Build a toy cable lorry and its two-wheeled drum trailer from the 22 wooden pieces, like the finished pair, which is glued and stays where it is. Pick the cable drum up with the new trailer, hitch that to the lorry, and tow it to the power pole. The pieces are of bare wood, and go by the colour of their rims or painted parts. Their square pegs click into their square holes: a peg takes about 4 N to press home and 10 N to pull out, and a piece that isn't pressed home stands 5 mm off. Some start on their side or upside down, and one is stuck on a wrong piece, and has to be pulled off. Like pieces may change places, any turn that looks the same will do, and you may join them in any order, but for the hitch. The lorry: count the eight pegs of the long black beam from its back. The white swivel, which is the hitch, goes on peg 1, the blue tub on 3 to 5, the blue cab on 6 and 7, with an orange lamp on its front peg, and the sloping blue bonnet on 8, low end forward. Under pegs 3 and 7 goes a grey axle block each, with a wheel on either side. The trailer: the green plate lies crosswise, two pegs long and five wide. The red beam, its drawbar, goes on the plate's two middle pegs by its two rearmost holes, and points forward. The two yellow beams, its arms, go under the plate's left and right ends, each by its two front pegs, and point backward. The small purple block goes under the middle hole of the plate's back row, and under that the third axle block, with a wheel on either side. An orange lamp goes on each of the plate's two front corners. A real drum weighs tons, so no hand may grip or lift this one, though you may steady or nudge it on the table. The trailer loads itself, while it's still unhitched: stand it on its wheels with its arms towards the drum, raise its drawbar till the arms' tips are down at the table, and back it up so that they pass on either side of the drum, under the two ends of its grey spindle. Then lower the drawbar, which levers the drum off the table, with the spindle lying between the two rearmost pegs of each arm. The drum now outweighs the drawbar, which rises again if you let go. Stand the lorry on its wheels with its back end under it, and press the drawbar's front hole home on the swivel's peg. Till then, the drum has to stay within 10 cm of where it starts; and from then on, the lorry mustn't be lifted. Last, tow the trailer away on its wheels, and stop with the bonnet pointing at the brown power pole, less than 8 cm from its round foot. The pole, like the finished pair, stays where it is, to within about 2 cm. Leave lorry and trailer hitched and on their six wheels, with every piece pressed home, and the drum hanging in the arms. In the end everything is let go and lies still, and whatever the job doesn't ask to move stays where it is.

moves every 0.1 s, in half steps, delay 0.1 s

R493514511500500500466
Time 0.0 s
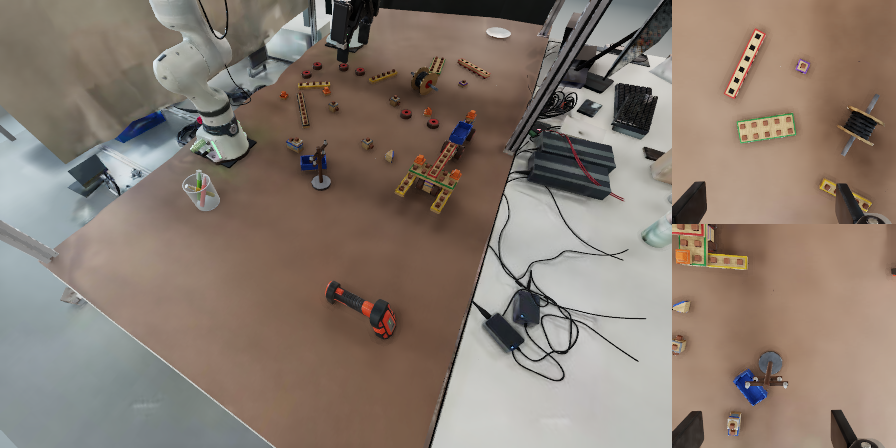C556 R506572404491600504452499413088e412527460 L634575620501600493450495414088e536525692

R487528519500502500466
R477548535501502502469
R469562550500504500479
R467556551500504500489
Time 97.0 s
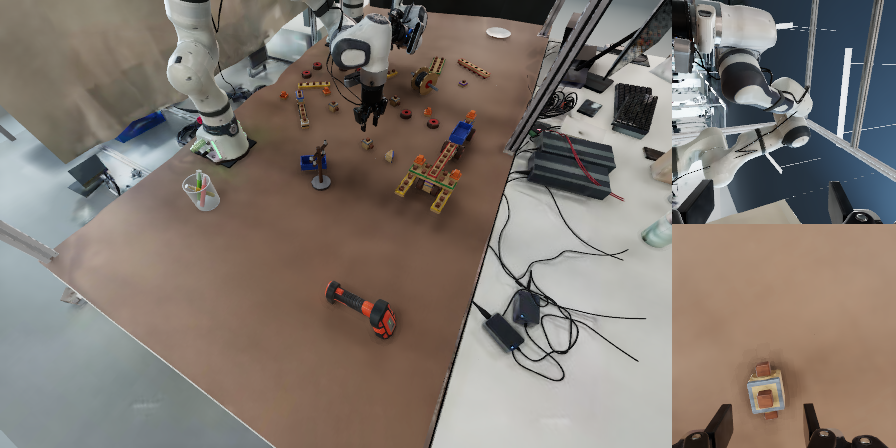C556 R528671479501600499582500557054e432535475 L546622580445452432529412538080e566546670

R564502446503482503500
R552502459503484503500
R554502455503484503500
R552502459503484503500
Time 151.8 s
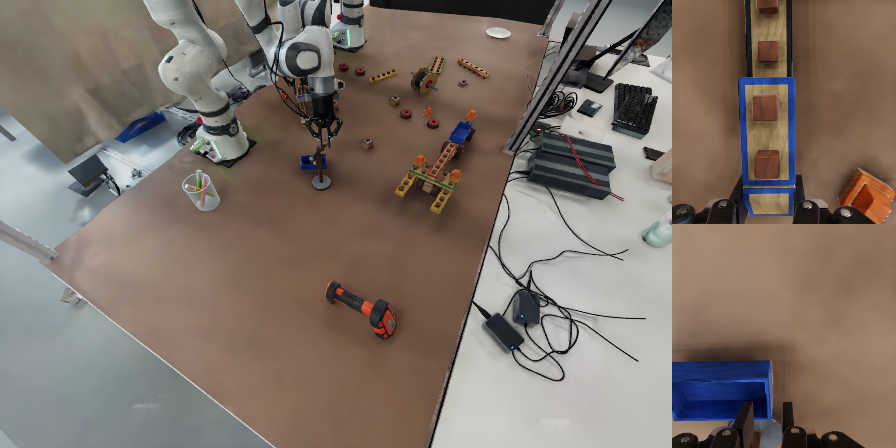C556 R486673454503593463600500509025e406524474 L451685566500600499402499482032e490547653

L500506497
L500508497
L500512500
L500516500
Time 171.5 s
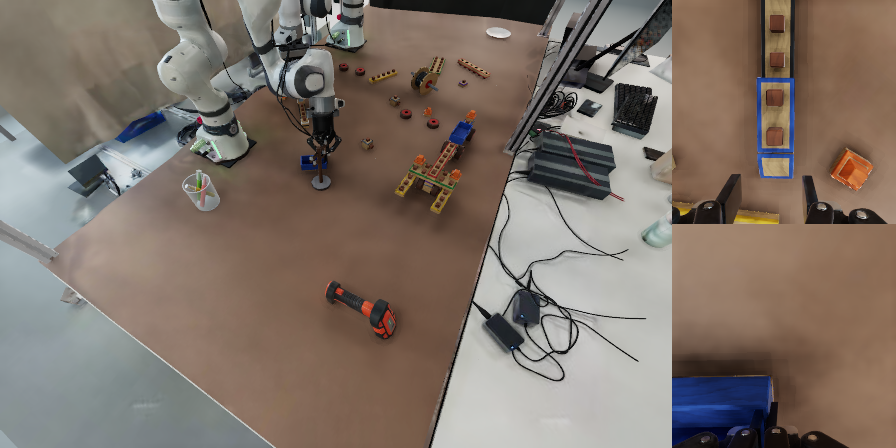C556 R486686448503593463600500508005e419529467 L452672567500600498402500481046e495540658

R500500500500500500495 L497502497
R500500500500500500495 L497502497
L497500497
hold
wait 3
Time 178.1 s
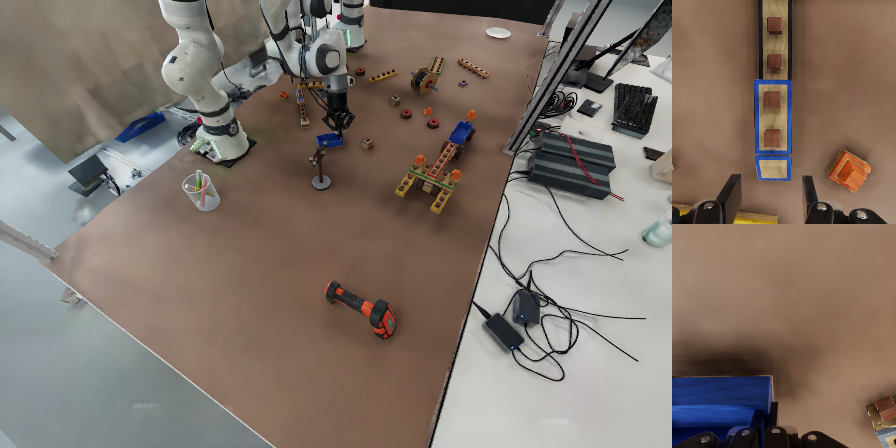C556 R500684478508593463597501524005e426532474 L452672566500600498402499481046e495541657

R501514502
R501516502
R501516502
R500518503
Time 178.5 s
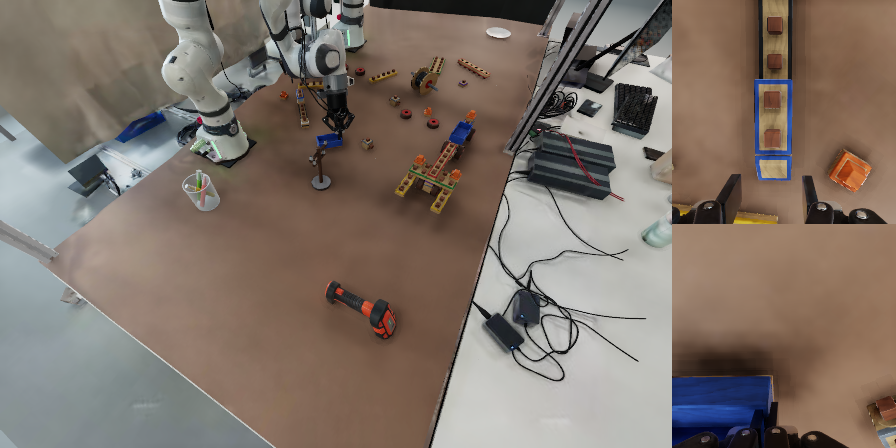C556 R500684478509592463597500524005e426532474 L452672566500600498402499481046e495541657

R500520503
R500520503
R503518503
R503516503
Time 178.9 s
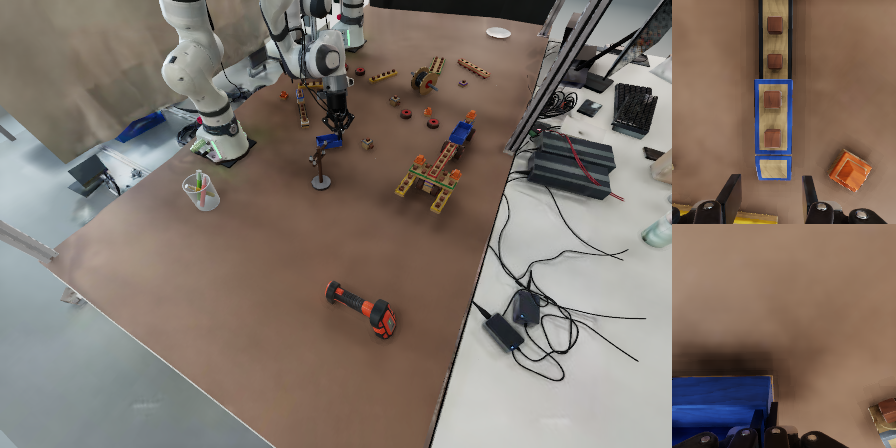C556 R500684478509592462597501524005e427532474 L452672566500600498402499481046e495541657

R503516503
R504514502
R504514505
R507510505
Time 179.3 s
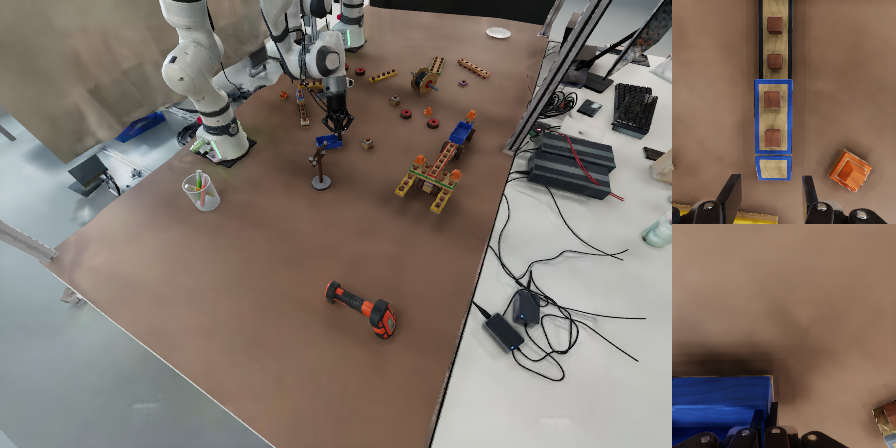C556 R499686478508592462597501523005e427532474 L452672566500600498402499481046e495541657

R508506506
R508506506
R504504505
R500500500500500500495
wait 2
R500500500500500500516
R500500500500500500516
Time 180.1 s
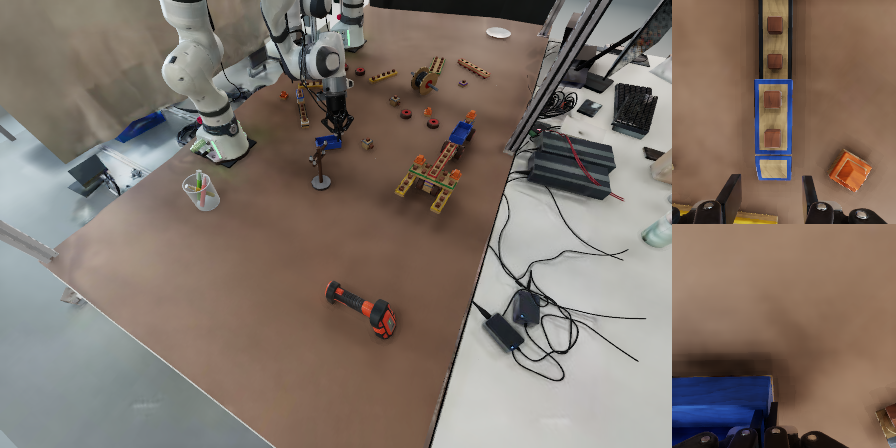C556 R499686478508592462597501523006e428532474 L452672566500600498402499481046e495541657

R500500500500500500514
R500500500500500500505
hold
hold
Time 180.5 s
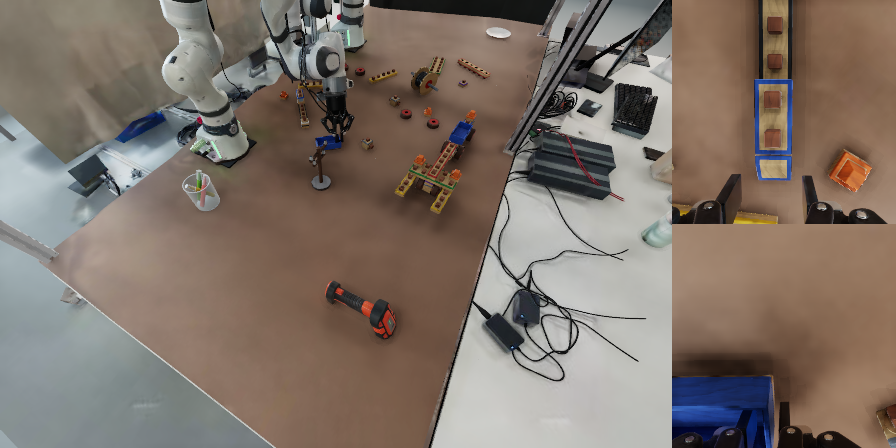C556 R499686478508592462597501523021e427532474 L452672566500600498402499481046e495541657

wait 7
R498484507
R496468514
R492444522503506497540
R489424527505514496540
R483428517508524494540
R474444501509532492540
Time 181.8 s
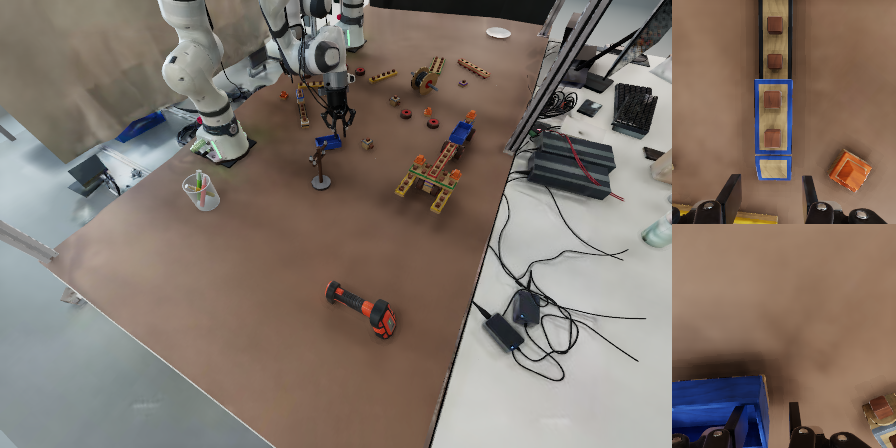C556 R500681482508593464598498518038e424531475 L452672566500600498402499481046e495541657

R467462489511538491532
R465476483512544490523
R466482481517548489513
R470484483518550487500
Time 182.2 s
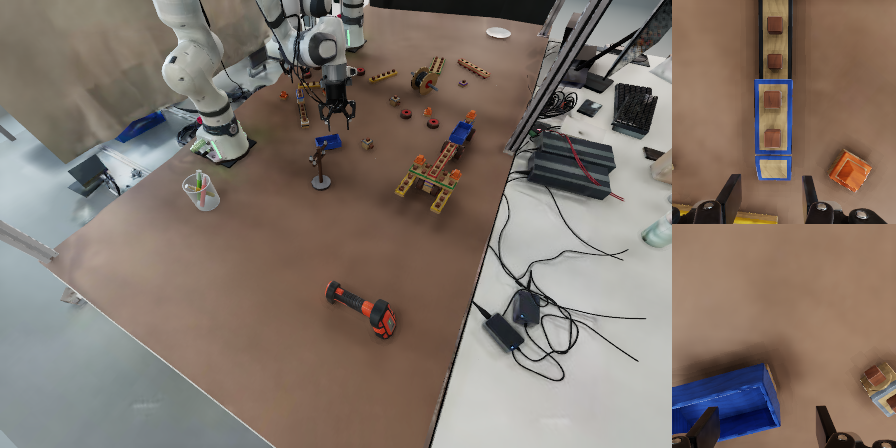C556 R498676482506594468600493499072e418528476 L452672566500600498402499481046e495541657

R473484483518552487500
R476484484518552487500
R477484485518552487500
R477484485518552487500
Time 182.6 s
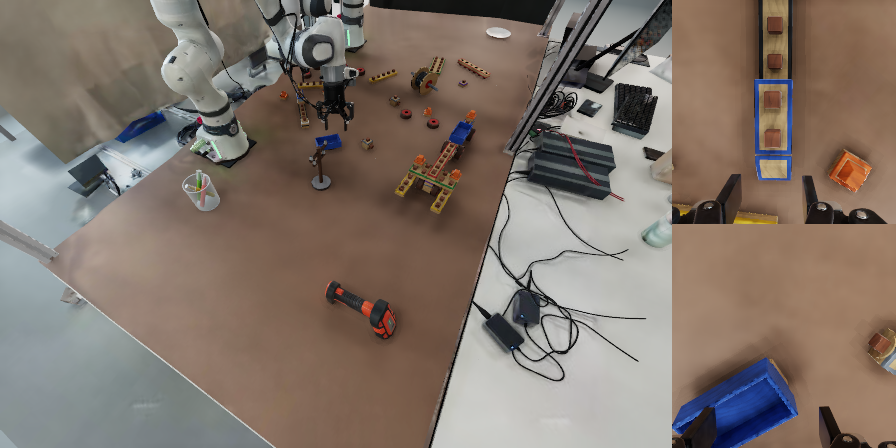C556 R496675480504596474596489473074e415527476 L452672566500600498402499481046e495541657

R477484485517552489500
R476484484515552490500
R477484485515552490500
R477484485515552490500
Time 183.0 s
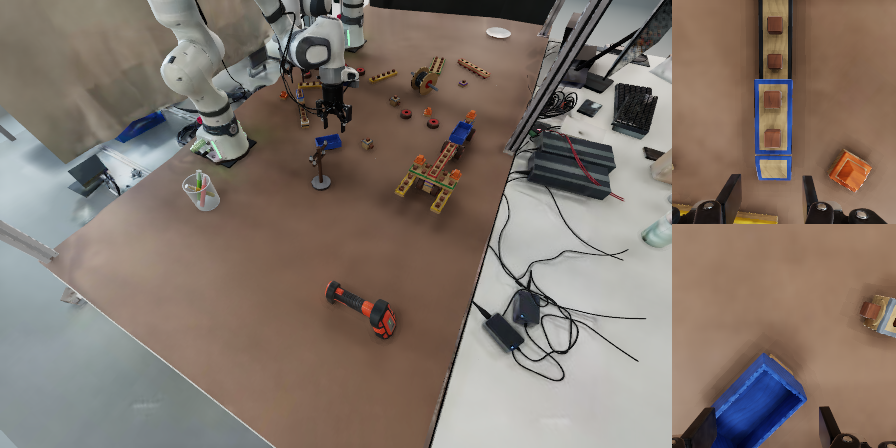C556 R494674479502598481585488449074e412526476 L452672566500600498402499481046e495541657

R477484485516552492500
R476484484515552493500
R477484482515552493500
R477484482515554493500
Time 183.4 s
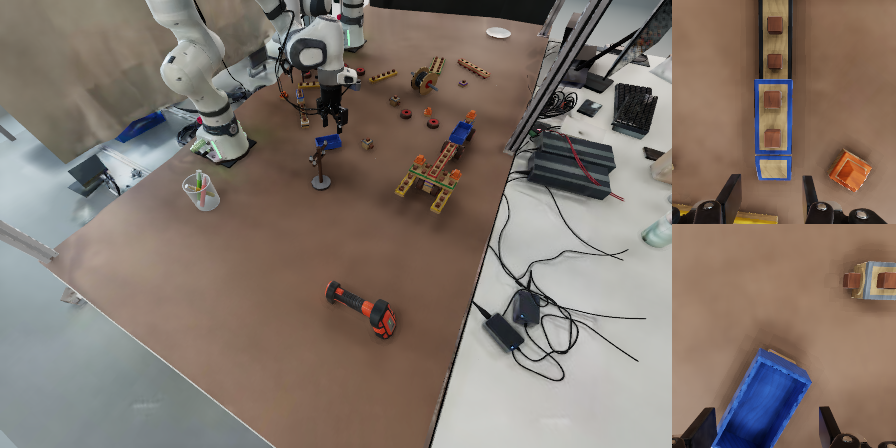C556 R492673478501599488566491426074e409525476 L452672566500600498402499481046e495541657

R479484484513554494500
R479484484513552494500
R479484484512550495500
R479486484512548498500
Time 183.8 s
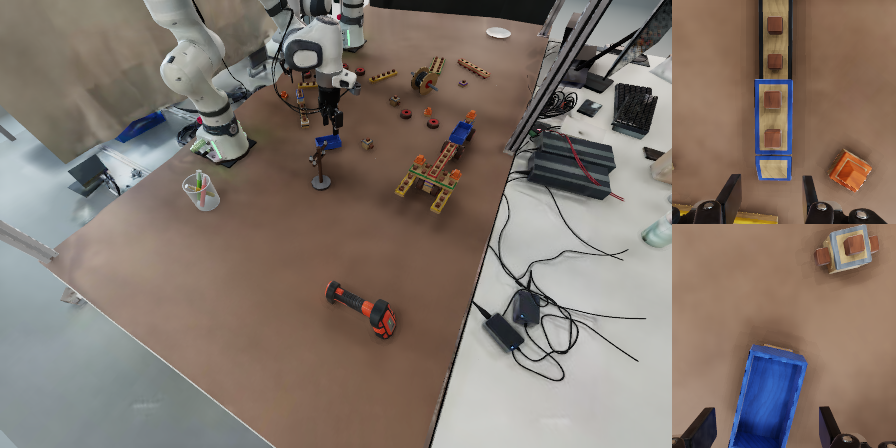C556 R490672477500600494548495412074e406525476 L452672566500600498402499481046e495541657

R480490485510542499500
R481492487508536501500
R481500490506526501500
R482506491504516499500
